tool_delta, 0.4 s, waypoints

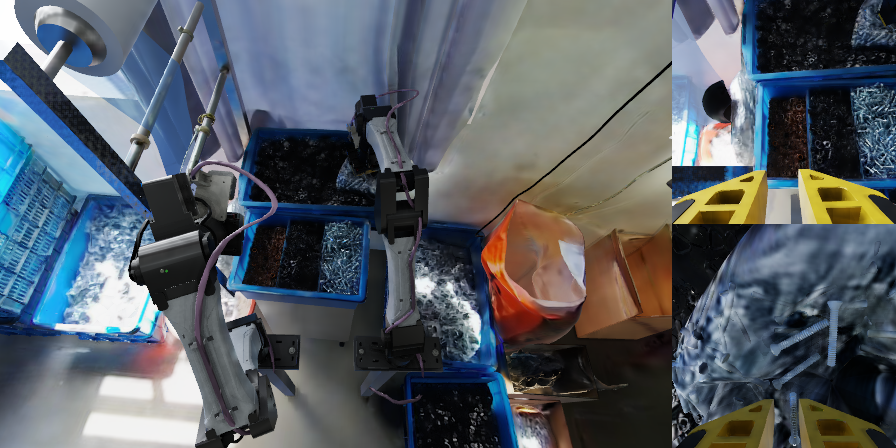R 90 843 658, -5 99 16, 96 0 29, 13. L -189 580 333, 4 74 67, 100 2 -8, 16. Camera 926, 1 87 50, 100 -1 0

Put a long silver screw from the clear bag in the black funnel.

R499499504500500500499 L500500500500500500501
